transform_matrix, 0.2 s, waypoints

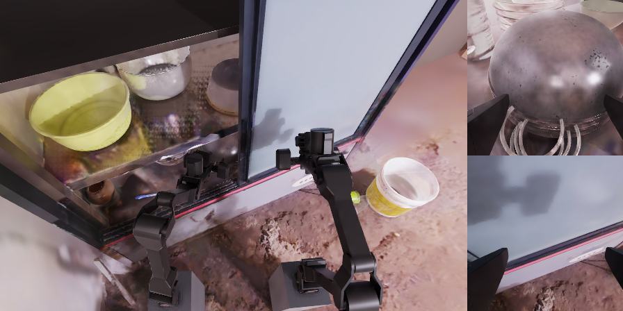R 349 -230 276, 76 1 -66, 0 -100 -1, 86. L 484 67 88, 84 -37 -40, -40 -92 1, 86. Camera -98 18 932, 57 -4 -82, -8 -100 -1
right matrix: 0.655 -0.004 0.756 0.349 -0.012 -1.000 0.005 -0.230 0.755 -0.013 -0.655 0.276; gripper: 0.086
left matrix: 0.367 -0.398 0.841 0.484 -0.154 -0.917 -0.367 0.067 0.917 0.005 -0.398 0.088; gripper: 0.086

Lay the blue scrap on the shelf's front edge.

right matrix: 0.655 -0.004 0.756 0.349 -0.012 -1.000 0.005 -0.230 0.756 -0.013 -0.655 0.276
left matrix: 0.403 -0.347 0.847 0.451 -0.079 -0.935 -0.346 0.124 0.912 0.073 -0.404 0.088
